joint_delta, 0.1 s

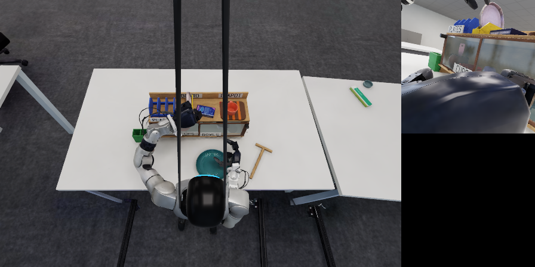R joints 29 1 2 -23 -3 6 -2, 275 -89 105, 48 85 22, 82 -53 23, 94, tips -24 27 117, -28 136 118, -53 46 56. L joints -46 43 -14 -2 72 -43 -1, 378 73 273, 84 0 -54, 4 -100 6, 41, tips 10 60 124, 15 116 123, 51 52 62. Camera -139 14 1049, 46 0 -89, 4 -100 2

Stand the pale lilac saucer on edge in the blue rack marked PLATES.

L491504510506501506502496t500500500i500500500
